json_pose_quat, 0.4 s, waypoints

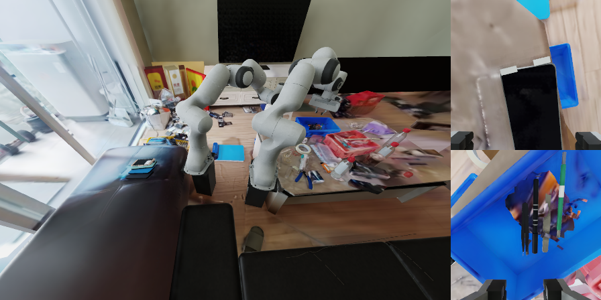R 538 -592 176, -25 12 -96, -41 -91 0, 28. L 528 -299 89, 2 -14 -99, 100 9 1, 78. Camera -597 -104 760, 68 16 -72, 24 -97 0
{"right": {"position": [0.538, -0.592, 0.176], "rotation": [0.031, -0.968, 0.208, 0.137], "gripper": 0.028}, "left": {"position": [0.528, -0.299, 0.089], "rotation": [0.054, 0.672, 0.738, -0.043], "gripper": 0.078}}

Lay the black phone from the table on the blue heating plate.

{"left": {"position": [0.553, -0.355, 0.039], "rotation": [0.054, 0.616, 0.785, -0.045]}}
